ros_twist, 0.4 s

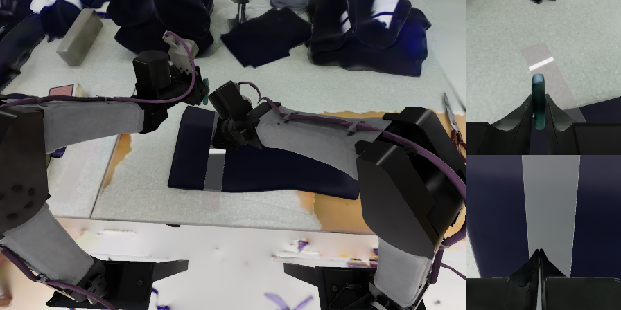R 365 66 32, 43 38 -82, -6 -89 -45, 0. L 514 105 110, 80 -48 -35, -46 -87 14, 12. Camera 69 1 568, 43 2 -90, 3 -100 -1

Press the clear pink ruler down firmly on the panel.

right_twist: {linear: {x: 0.001, y: 0.000, z: -0.006}, angular: {x: 0.06, y: -0.01, z: -0.01}}
right_gripper: {position: 0.000}
left_twist: {linear: {x: 0.001, y: -0.007, z: -0.004}, angular: {x: 0.01, y: 0.00, z: 0.00}}
left_gripper: {position: 0.000}
